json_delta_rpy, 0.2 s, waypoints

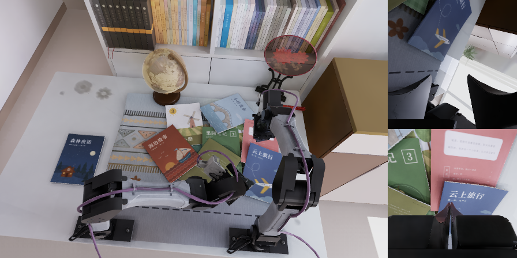R 373 -280 109, 33 0 -94, 0 -100 0, 0. L 155 -211 146, 55 -55 -63, 37 -51 78, 60. Camera -100 -35 966, 50 2 -87, 7 -100 2

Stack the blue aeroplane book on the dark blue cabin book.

{"right": {"position": {"x": -0.1, "y": 0.8, "z": -2.2}, "rotation": {"roll": 0.1, "pitch": 0.5, "yaw": 0.0}}, "left": {"position": {"x": -6.6, "y": -8.0, "z": -9.7}, "rotation": {"roll": -1.9, "pitch": 1.2, "yaw": 3.1}, "grip": 0.69}}
